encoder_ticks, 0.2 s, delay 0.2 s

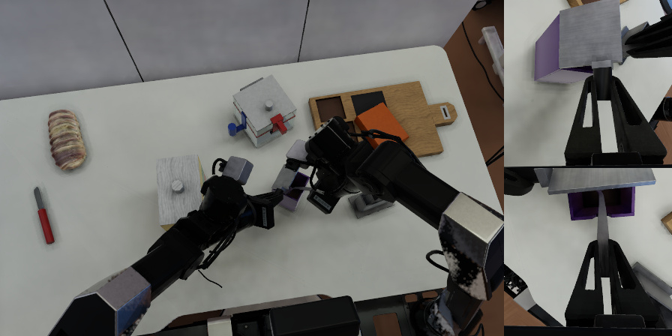R joints 38 109 -99 61 7 -10, 280 -94 128, 16 26 -95, 75 -66 -6, 11. L joints -47 100 -58 -10 -13 -33, 274 -11 136, 37 -76 -54, -48 -65 59, 15. Camera 71 65 922, 32 -5 -95, -15 -99 0
2475,3293,922,2741,2126,1937,11,1517,3190,1392,1935,1898,1670,15

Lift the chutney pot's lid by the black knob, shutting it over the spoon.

2476,3291,925,2740,2126,1938,35,1517,3190,1392,1935,1898,1670,0
